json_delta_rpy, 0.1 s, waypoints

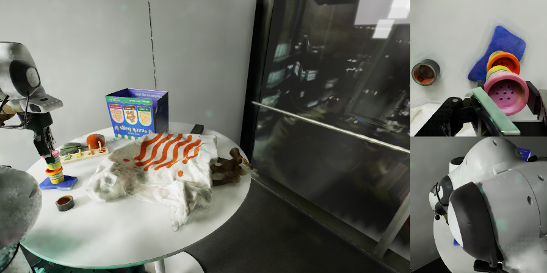R 299 330 121, 1 -1 -100, 58 81 0, 51. Camera -23 -373 497, 82 36 -44, 41 -91 2

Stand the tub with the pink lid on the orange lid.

{"arm": {"position": {"x": -1.3, "y": 11.4, "z": -0.9}, "rotation": {"roll": 0.5, "pitch": 0.6, "yaw": 0.0}, "grip": 0.11}}
